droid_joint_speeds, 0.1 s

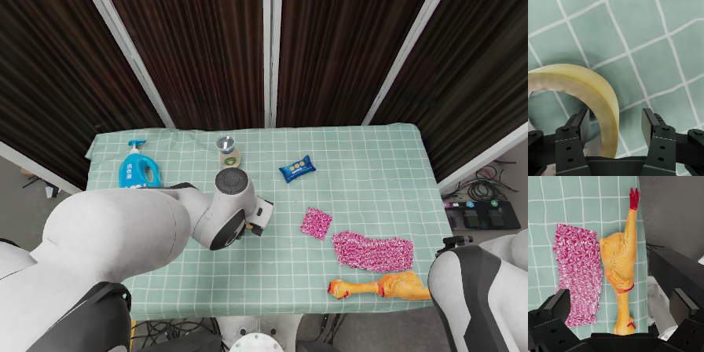R joints -23 -37 -7 -161 -5 125 17, 288 -410 238, 0 0 -100, -100 -5 0, 85. L joints -15 18 -8 -142 6 160 35, 433 59 27, -1 0 -100, -95 31 1, 46. Camera 198 -37 890, 42 5 -90, 8 -100 -2

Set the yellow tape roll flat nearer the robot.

[0.00, 0.00, 0.00, 0.00, 0.00, 0.00, 0.00, 0.00, 0.01, 0.00, -0.01, 0.01, 0.01, -0.01, -0.01, 0.46]
